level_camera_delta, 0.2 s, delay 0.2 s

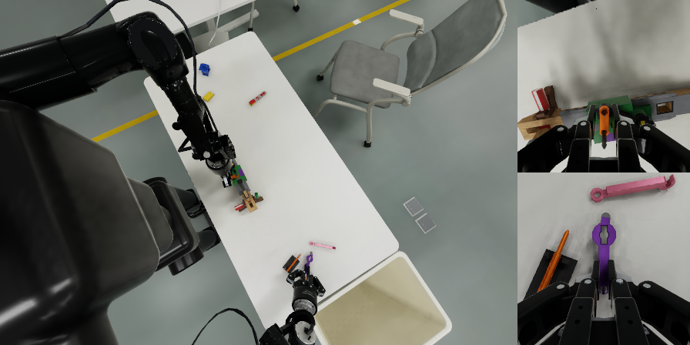R 176 828 -170, 25 84 48, 93 -7 -36, 11. L -114 759 164, 7 99 -15, -27 16 95, 23. Camera 846, 0 97 23, 100 0 0

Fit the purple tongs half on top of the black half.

R499500499500500500489 L499497500500500500501
